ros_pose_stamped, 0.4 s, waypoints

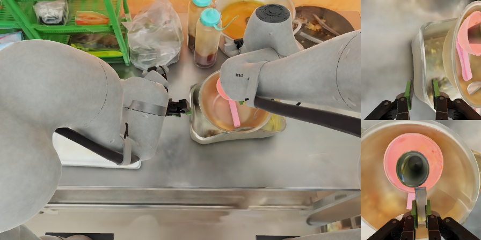R 458 -178 131, 0 0 -100, 31 -95 0, 16. L 434 8 89, 27 -55 -79, -9 -83 55, 35. Camera 2 -10 924, 43 3 -90, 1 -100 -2
right_pose: {position: {x: 0.4584, y: -0.1784, z: 0.1306}, orientation: {x: -0.988, y: -0.157, z: 0.001, w: 0.002}}
right_gripper: {position: 0.0156}
left_pose: {position: {x: 0.4337, y: 0.0079, z: 0.0885}, orientation: {x: 0.945, y: -0.005, z: 0.147, w: 0.292}}
left_gripper: {position: 0.0353}

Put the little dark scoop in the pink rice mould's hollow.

right_pose: {position: {x: 0.4585, y: -0.1786, z: 0.1307}, orientation: {x: -0.988, y: -0.157, z: 0.001, w: 0.002}}
right_gripper: {position: 0.0364}
left_pose: {position: {x: 0.4340, y: 0.0079, z: 0.0884}, orientation: {x: 0.945, y: -0.005, z: 0.147, w: 0.292}}
left_gripper: {position: 0.0355}
